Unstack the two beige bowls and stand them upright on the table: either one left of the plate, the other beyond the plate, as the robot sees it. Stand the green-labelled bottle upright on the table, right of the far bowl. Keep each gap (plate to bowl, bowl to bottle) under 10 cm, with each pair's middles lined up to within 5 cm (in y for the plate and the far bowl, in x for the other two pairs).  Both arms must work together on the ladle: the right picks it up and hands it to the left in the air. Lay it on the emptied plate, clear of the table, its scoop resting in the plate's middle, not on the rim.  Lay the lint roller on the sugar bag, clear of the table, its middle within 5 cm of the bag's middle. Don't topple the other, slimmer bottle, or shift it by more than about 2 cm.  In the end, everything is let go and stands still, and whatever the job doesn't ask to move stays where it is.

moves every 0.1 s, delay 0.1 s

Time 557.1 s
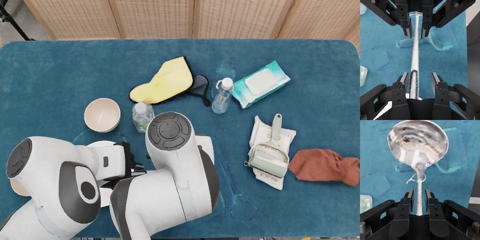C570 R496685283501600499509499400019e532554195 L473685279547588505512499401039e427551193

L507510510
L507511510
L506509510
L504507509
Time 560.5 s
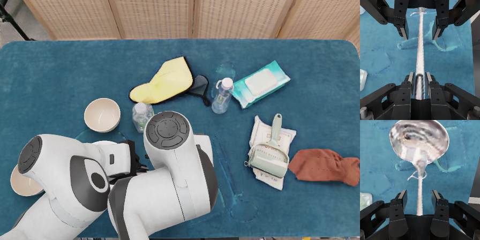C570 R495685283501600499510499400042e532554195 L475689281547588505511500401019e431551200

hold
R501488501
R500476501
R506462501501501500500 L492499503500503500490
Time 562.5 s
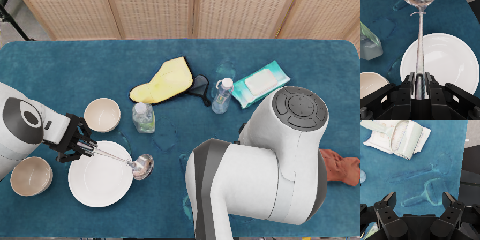C570 R540663283501600499502499400077e528559171 L434691301542590489464505407019e430556220

R541489495 L448515520495517503490
R534490495 L448517520495518503490
R527492495 L448519519495519503490
R520493495 L451520517494518503490
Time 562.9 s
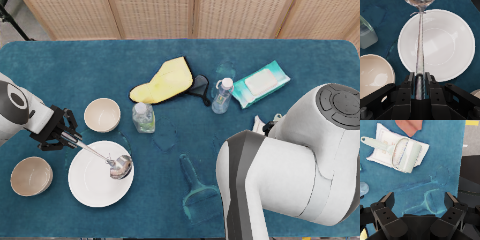C570 R552660283502600499501499400082e528559172 L421693307537592484450505414019e430561230

R512495496 L458530513494514502490
R507496496 L463539510494510501490
R504496496 L473541505494506501490
R502496496 L483539501494504500490
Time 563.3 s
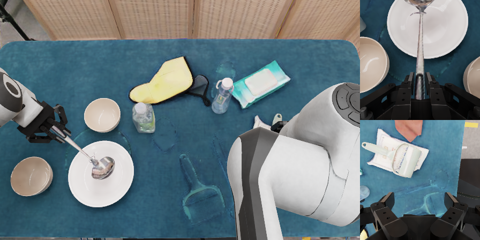C570 R555660283502600499501499400082e528559172 L411699312532592479439503421019e429566239

R502496496 L491533501495502500490
R502496496 L495528501496501499490
R502497497 L496520502497501499490
R501498498 L495515502
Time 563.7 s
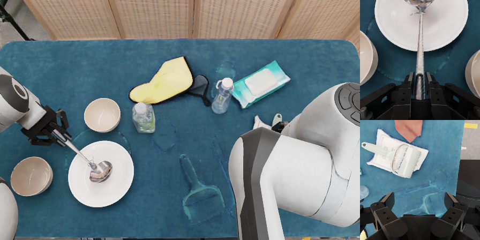C570 R556659282501600499502499400082e528559172 L409707311531592476437501422019e430571245

L494511502
R498500499 L493509502
R498501500 L494508501
L494508501
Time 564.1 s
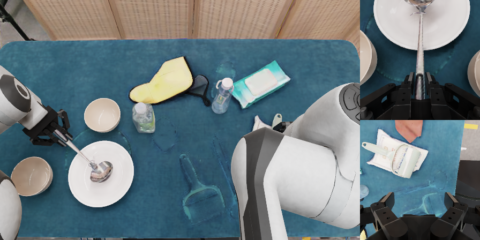C570 R556659282501600499504499400082e528559171 L409708312531592475437501422019e430572247

L495508500498500500521
L497506499498500500521
L499503499499500500521
L501500499499500500513
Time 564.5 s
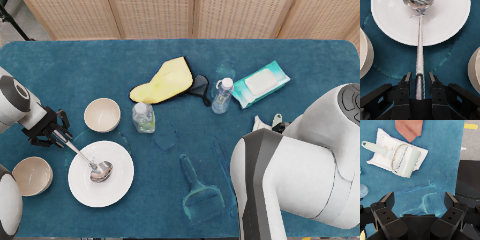C570 R556659281501600499504499400082e528559171 L407711312531591475437500422031e429574248

L501498499
L501498499
L500498498
L500498498
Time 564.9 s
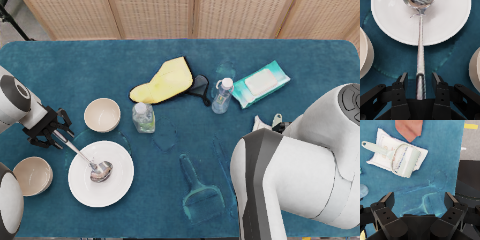C570 R556659281501600499504499400082e528559171 L407711312532591474437500422040e429574248

L500499498
L499499499
L499499499
hold
L495488502501500501500
L491477505502500503500
L489462507503500504505
L490451506504500506505
L492448505504500506500
